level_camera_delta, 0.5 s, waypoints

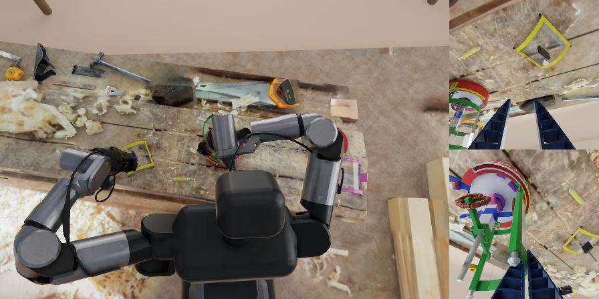R -57 1055 363, -22 94 26, -76 0 -65, 3. L -339 1051 306, 14 94 32, -89 -3 46, 32. Camera 1271, 1 95 30, 100 -1 0

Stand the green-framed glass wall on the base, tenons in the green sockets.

R500506502501500500497 L500500500500500500500
